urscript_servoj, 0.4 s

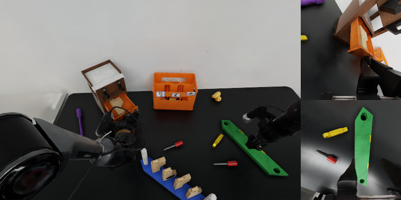R joints -10 102 -45 12 29 -50, 299 -336 59, 15 8 -99, 47 -88 0, 67. L joints -40 110 -38 -56 -46 -37, 380 140 113, 87 2 -50, 41 -57 71, 16. Camera 27 36 628, 65 3 -76, -1 -100 -4
servoj([-0.1793, 1.7766, -0.7910, 0.2018, 0.5020, -0.8691]) # right
rq_move(83) # right
servoj([-0.7024, 1.9182, -0.6555, -0.9796, -0.8095, -0.6375]) # left
rq_move(214) # left

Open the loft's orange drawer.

rq_move(81) # right
servoj([-0.7581, 1.9012, -0.6318, -1.0358, -0.8227, -0.6279]) # left
rq_move(228) # left
